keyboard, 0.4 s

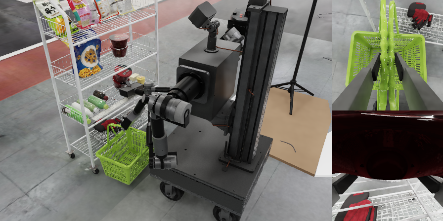R -319 1091 1904, -68 19 71, 72 0 69, 81. L -241 1112 1435, -44 87 23, 45 -1 89, 22. Base. Camera 1505, 0 56 83, 100 0 0

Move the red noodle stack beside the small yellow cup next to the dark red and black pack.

R> a5 s62 q4 l1 x2 L> x6
